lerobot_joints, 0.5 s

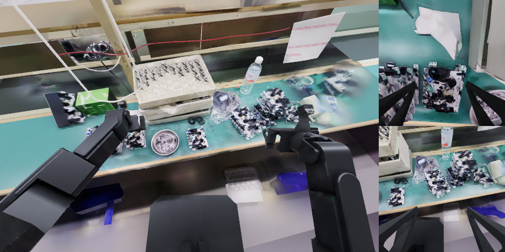R joints 14 13 -9 -122 -16 0 64, 445 -284 209, 70 0 -71, 0 -100 -1, 99. L joints 19 -28 -33 77 39 35 -65, 549 301 50, 24 8 -97, 24 -97 -2, 99. Torso joints 12. Base. Camera 219 24 647, 50 1 -87, 0 -100 -1
{"right_j1.pos": 14.4, "right_j2.pos": 13.1, "right_j3.pos": -8.9, "right_j4.pos": -121.8, "right_j5.pos": -16.2, "right_j6.pos": 0.2, "right_j7.pos": 63.7, "right_grip.pos": 99, "left_j1.pos": 18.9, "left_j2.pos": -27.9, "left_j3.pos": -33.4, "left_j4.pos": 76.8, "left_j5.pos": 39.1, "left_j6.pos": 35.5, "left_j7.pos": -64.6, "left_grip.pos": 99, "t1.pos": 12.3, "forward.pos": 0.0, "left.pos": 0.0, "turn_left.pos": 0.0}

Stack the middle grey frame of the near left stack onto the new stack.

{"right_j1.pos": 14.4, "right_j2.pos": 13.1, "right_j3.pos": -8.9, "right_j4.pos": -121.8, "right_j5.pos": -16.2, "right_j6.pos": 0.2, "right_j7.pos": 63.7, "right_grip.pos": 99, "left_j1.pos": 18.9, "left_j2.pos": -27.4, "left_j3.pos": -33.4, "left_j4.pos": 75.3, "left_j5.pos": 39.3, "left_j6.pos": 34.8, "left_j7.pos": -63.7, "left_grip.pos": 100, "t1.pos": 12.3, "forward.pos": 0.0, "left.pos": 0.0, "turn_left.pos": 0.0}
